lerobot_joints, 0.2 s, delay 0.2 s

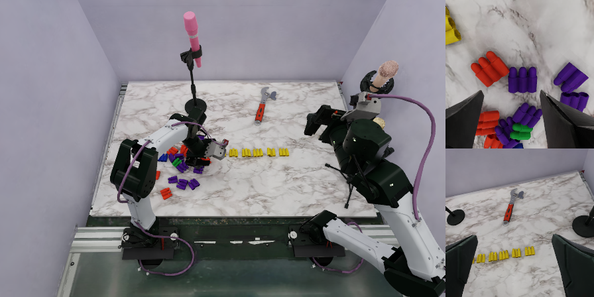R joints 33 45 73 -38 35 17, 242 -251 403, 99 -4 -15, -7 -98 -18, 87. L joints -26 104 75 -56 24 79, 291 125 63, -10 -40 -91, -96 26 -1, 63. Camera -174 46 947, 51 -1 -86, -1 -100 0
{"right_j1.pos": 33.4, "right_j2.pos": 45.4, "right_j3.pos": 72.6, "right_j4.pos": -38.3, "right_j5.pos": 35.1, "right_j6.pos": 17.4, "right_grip.pos": 100, "left_j1.pos": -25.8, "left_j2.pos": 104.4, "left_j3.pos": 74.7, "left_j4.pos": -55.7, "left_j5.pos": 24.5, "left_j6.pos": 78.7, "left_grip.pos": 72}

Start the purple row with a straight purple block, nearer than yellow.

{"right_j1.pos": 33.4, "right_j2.pos": 45.4, "right_j3.pos": 72.6, "right_j4.pos": -38.3, "right_j5.pos": 35.1, "right_j6.pos": 17.4, "right_grip.pos": 100, "left_j1.pos": -23.7, "left_j2.pos": 101.4, "left_j3.pos": 72.5, "left_j4.pos": -58.6, "left_j5.pos": 22.7, "left_j6.pos": 82.2, "left_grip.pos": 72}
